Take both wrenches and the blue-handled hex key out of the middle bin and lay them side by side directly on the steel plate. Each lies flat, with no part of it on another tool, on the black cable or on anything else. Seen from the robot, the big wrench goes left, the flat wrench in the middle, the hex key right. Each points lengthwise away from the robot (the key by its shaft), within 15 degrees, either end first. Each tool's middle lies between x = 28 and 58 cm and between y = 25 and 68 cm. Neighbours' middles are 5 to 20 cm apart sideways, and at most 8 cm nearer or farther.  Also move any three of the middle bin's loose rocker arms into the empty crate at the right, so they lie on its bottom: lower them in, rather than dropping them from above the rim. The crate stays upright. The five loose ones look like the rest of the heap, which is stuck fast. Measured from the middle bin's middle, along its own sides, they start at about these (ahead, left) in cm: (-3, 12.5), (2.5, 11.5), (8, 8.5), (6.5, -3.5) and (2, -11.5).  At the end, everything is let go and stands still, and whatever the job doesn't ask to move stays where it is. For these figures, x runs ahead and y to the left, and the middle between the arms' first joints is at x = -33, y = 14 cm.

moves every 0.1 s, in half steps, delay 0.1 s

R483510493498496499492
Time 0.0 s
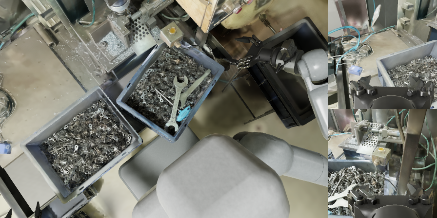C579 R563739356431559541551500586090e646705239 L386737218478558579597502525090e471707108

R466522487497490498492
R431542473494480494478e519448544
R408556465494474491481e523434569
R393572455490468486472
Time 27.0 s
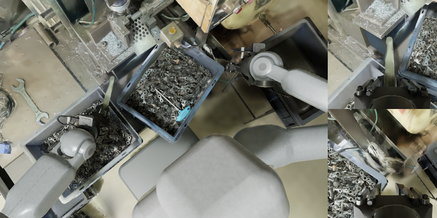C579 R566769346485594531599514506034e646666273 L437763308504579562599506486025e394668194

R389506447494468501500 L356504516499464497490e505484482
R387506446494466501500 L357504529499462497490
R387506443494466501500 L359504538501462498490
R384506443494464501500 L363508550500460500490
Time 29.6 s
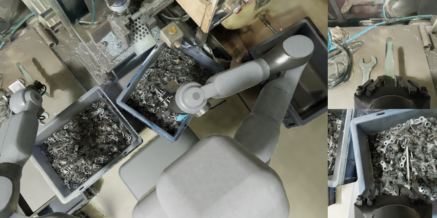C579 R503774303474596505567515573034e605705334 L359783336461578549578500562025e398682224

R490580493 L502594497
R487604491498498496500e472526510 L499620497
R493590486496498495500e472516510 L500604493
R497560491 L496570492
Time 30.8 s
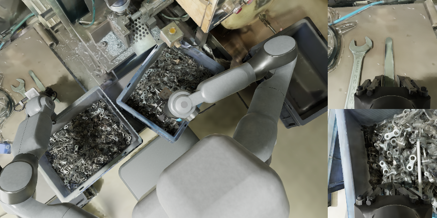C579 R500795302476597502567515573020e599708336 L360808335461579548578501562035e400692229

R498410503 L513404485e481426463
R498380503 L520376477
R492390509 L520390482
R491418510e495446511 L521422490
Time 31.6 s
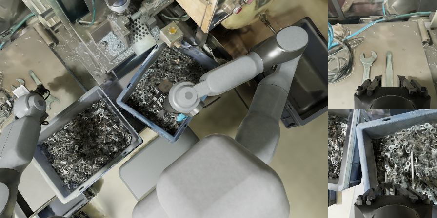C579 R499771302475597503566514574020e599697338 L363782331461579548578501562035e397677220

hold
hold
R522498515500508500490 L515488496
R541496532502516501490 L528476490
R572492568503530502490 L561456488
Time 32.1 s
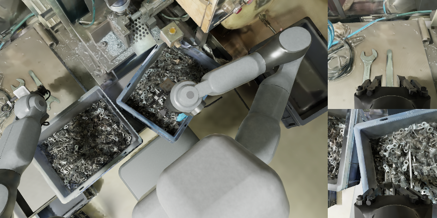C579 R502771304475597504568515571020e603696335 L365781329461579547578501562035e396676218

R590490595505540503490 L586444483
R611490607505546503490 L613446482502504497500
R621490603505546503490 L620454482502506494500
R633490592508546503490 L626470481500506493495
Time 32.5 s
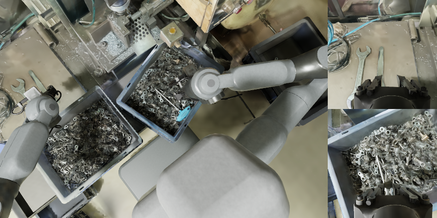C579 R521769322475596513585516550020e629690314 L384771325462579548578500562035e396670213

R638492581507546500490 L625476486502506494495
R650494560506544499490 L629488488503508492485e499502502
R658494549506542499490e565474317 L632494490501508491487e501508510
R668494536507542497490e547472305 L634502487501506488491
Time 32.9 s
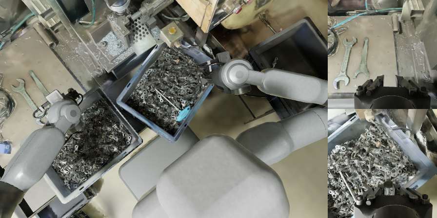C579 R548768335479595524596515525020e645683283 L408767322468581550580495560021e396668213

R667494528507542500490 L633502488502506489500
R667496524506540499490 L630504486503504488500
R666498523507538497490e487448354 L631508485503502485500
R663498516507536497490e477436376 L630510482503502485500
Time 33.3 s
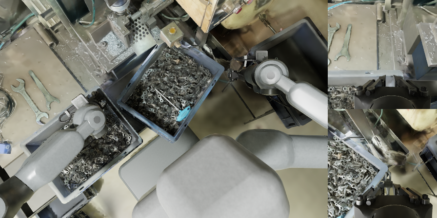C579 R578767341485593533599516502020e649678251 L434768319475582552579486559019e398671219

R669500503503534495490 L630510482506500484500e506544541
R667500499503532495490 L630510482506498484500e507554543
R661500500503530495490e468450430 L632512483507498483500
R660500499505530496490e469436453 L631510485508498481500
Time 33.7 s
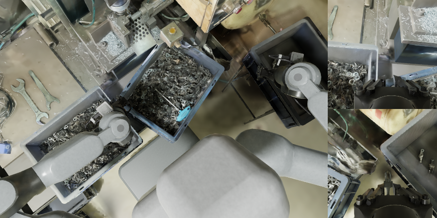C579 R608766342493592539597515482020e644671233 L459769316483581555576475560019e400678229

R667502492502530494490 L629512481507498483500
R663512494499530494490 L629512481508498484500
R656522501499530494490e493460517 L630512482511496483500e541572568
R631558509492526497490e510456567 L622514481510494482500e547580566
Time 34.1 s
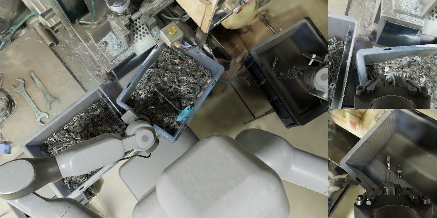C579 R638768343504591541592513463020e642664230 L483771314489578561570462561019e407688242

R614592507482520495490 L623514479508494481500
R565592510484512499490 L589508485508496488500
R533574512487506501490e514488594 L564508488506500492500
R510540509493502503490e504478563 L533508491502498494500
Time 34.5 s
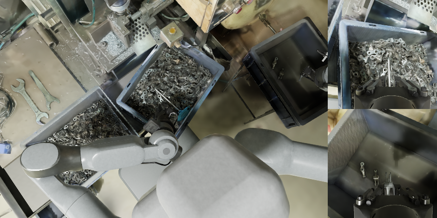C579 R654784345508594532587509452020e644661242 L501773311494576565564453561019e415701251

R508516498494498498490 L515504496
R504504498 L504500501
hold
hold
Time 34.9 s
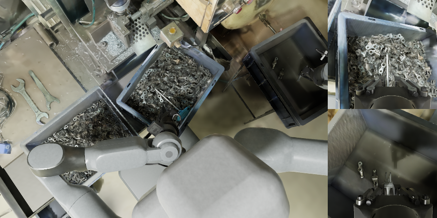C579 R655786345508595530588507452020e645660250 L503773310495576565563452561019e417707251

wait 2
R501524498 L503516514501500503500
R501548498 L503534524
R497590501e512524554 L500564539500498507500
R496620502e517540572 L497584551499496512500
R493604493 L496570541499496509500
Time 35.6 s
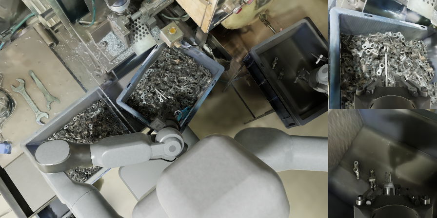C579 R656801345509595531588507452020e646664255 L504783318491575566565454561019e420710253

R492572497 L494548527500498507500
R495540504 L496526517
R496526502 L498520511
R498512503 L498510506
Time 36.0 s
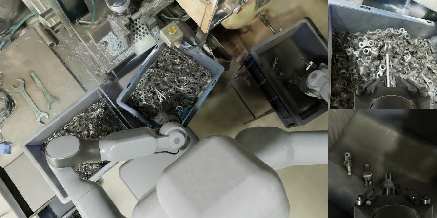C579 R655811345508595529588507453020e648669262 L503790322488574566566456561019e424714256

R498504503 L500506500
R499500504501500498515 L501502498500500500481
R499500504501500498515 L499502497500500500481
R496500502500500500513 L499504497500500500489
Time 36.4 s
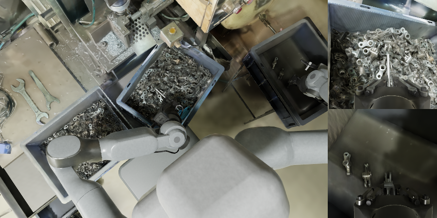C579 R655812345509595530588506452030e648669263 L503790322488574566565456562005e424714256

R496500502500500500505
R496474499 L499490497
R494450498 L499476497
R496402495 L500444500
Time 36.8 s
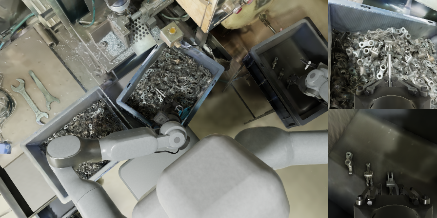C579 R654809345509595529588507453034e647667261 L503790322488575566565457562005e424713256

R498368492 L502422504
R501350496 L503410507
R502348494 L502410504
R503380495e455410470 L502430504
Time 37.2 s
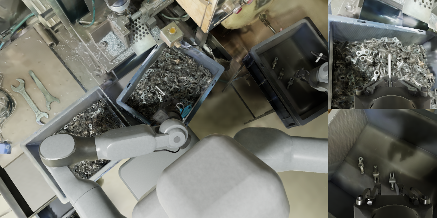C579 R651782343508596529588507453034e643655250 L503774322488575565565457562005e423705257

R507412497e455414491 L502450504
R507456493 L500478500e499470504
R505482496 L501488503e499478504
L499494504
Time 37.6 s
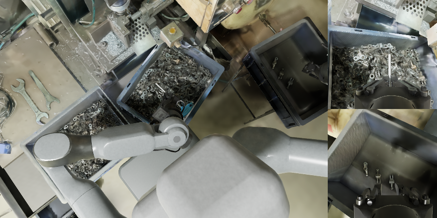C579 R652771343509595530588506453034e637644247 L503768322488575565565456562005e422700258

hold
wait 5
L478498497496502502496
L455498491493502503496
L410494487491502506496
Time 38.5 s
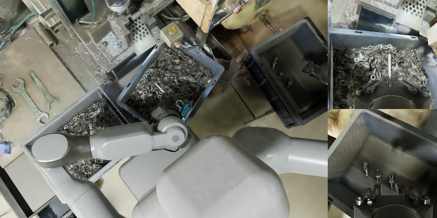C579 R652771343509595530588506452034e637644247 L499768321488576564567459562005e418697254

L385494481488506511496e426450424
L366492484488504511496e427436412
L364492488489506512496
L359494491489504512496
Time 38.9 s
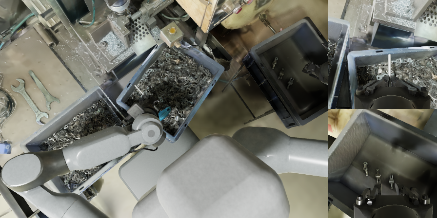C579 R652771343509595530588506452034e637644247 L478767319486580558572468562005e406690241

L361496495488502511496
L359496506490502508496
L357496512493500507496
L353498517493498507496
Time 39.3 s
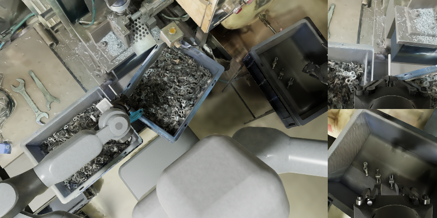C579 R652771343509595530588506452034e637644247 L447766319482583552577479560005e397684221

L359500523492500504496
L358500535
L357500544497496501496
L360502553497496498496
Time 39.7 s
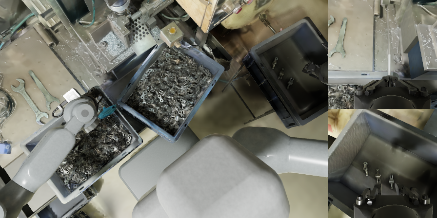C579 R652771343509595530588506452034e637644247 L422766325482585549578482560005e394682213

L363502560499494494496
L364502565500492493496e505512525
L369504566500494493496
L369506569500492493496
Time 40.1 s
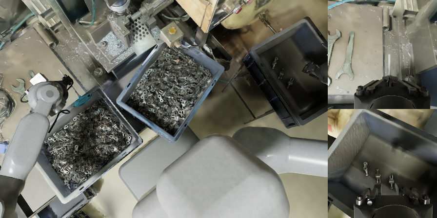C579 R652771343509595530588506452034e637644247 L397766338486587548577479560005e396683218

L369506569500492493496
L383542559502492494496
L394576547502492494496e536532580
L437622518498494496496e533542566
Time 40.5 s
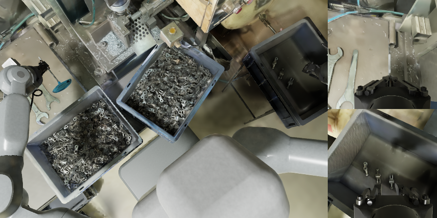C579 R652771343509595530588506452034e637644247 L377773352491586550574472561005e400689230

L461636498496496502496
L486642488
L494638491
L493600493
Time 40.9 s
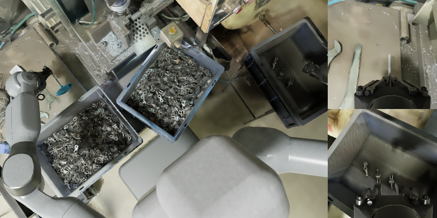C579 R652771343509595530588506452034e637644247 L373799353490587549573473562005e406698240

L493568493e522522525
L491534496e514502519
L490524493
L491510496501498503518
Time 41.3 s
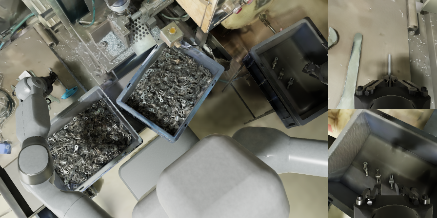C579 R652771343509595530588506452034e637644247 L373808353490587549573473563005e410704244

L496508495499498502518
L502508494498500499514
L499506494e501492506
L498506496e501492506
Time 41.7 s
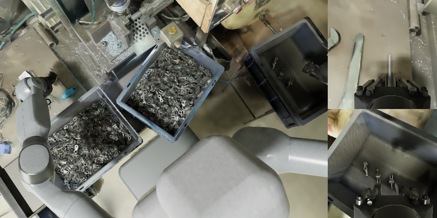C579 R652771343509595530588506452034e637644247 L373809352490587549572472563021e410704244

L495502497
L498502496
hold
hold
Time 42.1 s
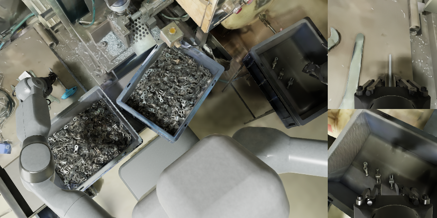C579 R652771343509595530588506452034e637644247 L372809352489587548573474563021e410702244

L501478491500500500505
L506456484499500502505
L511410476502500501513
L523380470503502499511
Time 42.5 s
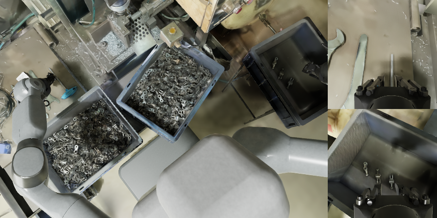C579 R652771343509595530588506452034e637644247 L372801348488587547572475564029e405694238

L525362466501502498521
L530364467501502498516e473404433
L527396475501504498510
L516428480
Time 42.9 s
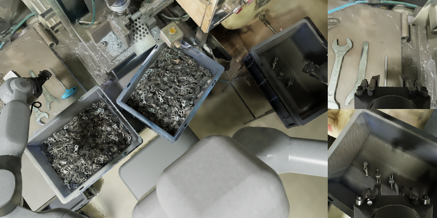C579 R652771343509595530588506452034e637644247 L376775342489587548573474564049e399679227

L512472486
L505490496
hold
hold
